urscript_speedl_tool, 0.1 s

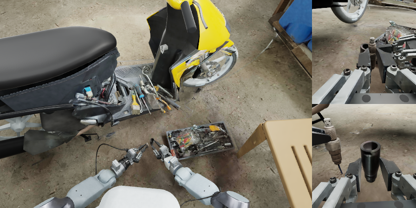R 10 1333 457, -58 30 76, 80 1 60, 28. L -33 1287 422, 71 16 69, 71 -9 -70, 11. Camera 1434, 2 88 48, 100 -2 0

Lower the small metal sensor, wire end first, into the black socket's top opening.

speedl(in_tool([-0.074, -0.008, 0.024, 0.00, 0.00, 0.00]), a=5) # right
rq_move(255) # right
speedl(in_tool([-0.007, -0.005, 0.089, 0.02, 0.09, 0.23]), a=5) # left
rq_move(255) # left
